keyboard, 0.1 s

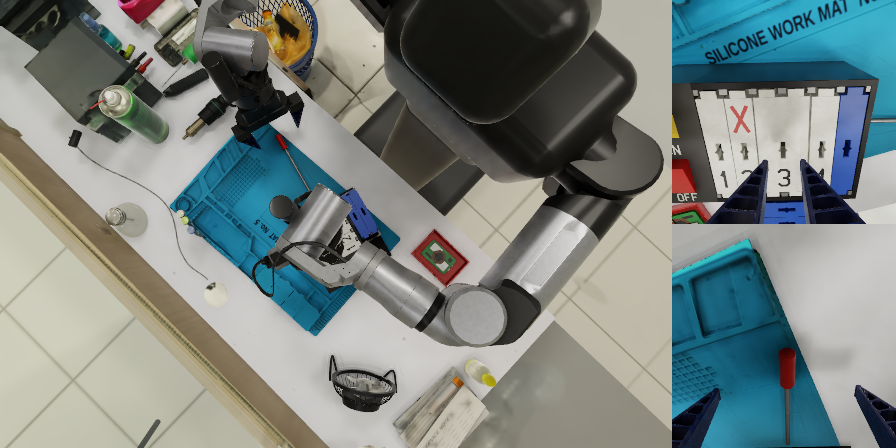R -138 1005 290, 13 97 -23, 87 0 50, 103. L -23 934 51, 0 100 1, -49 -1 87, 26. Camera 1051, 0 100 8, 100 0 0

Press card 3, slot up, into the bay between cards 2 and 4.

L> f4 x1
